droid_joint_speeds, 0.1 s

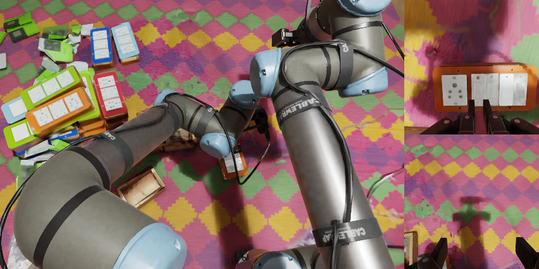R joints -80 -80 -100 -64 86 8, 548 -287 410, 47 0 -88, 2 -100 1, 88. L joints -119 -106 -110 -55 92 47, 401 -143 96, 0 0 -100, -97 -23 0, 14. Camera 25 -36 974, 42 -2 -91, 1 -100 2

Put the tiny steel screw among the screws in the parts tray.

[0.00, 0.00, 0.00, 0.00, 0.00, 0.00, 0.00, -0.10, -0.24, 0.10, 0.14, 0.00, -0.10, 0.84]
